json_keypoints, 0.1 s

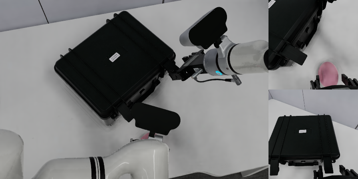R 441 -146 164, 45 29 -84, 55 -84 0, 50. L 280 -35 64, 35 -12 -93, -43 -90 -5, 61. Camera 106 38 824, 41 -8 -91, -19 -98 0
{"right": {"points": [387.0, -181.7, 264.8, 422.2, -117.1, 163.8, 460.6, -175.5, 164.0]}, "left": {"points": [238.8, -21.1, 175.8, 262.7, -71.8, 62.1, 297.8, 1.5, 66.0]}}

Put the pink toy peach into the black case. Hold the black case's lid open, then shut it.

{"right": {"points": [387.2, -178.7, 256.3, 422.5, -114.6, 155.2, 460.2, -171.6, 155.3]}, "left": {"points": [241.1, -21.7, 165.9, 264.7, -72.6, 52.3, 300.0, 0.7, 56.0]}}
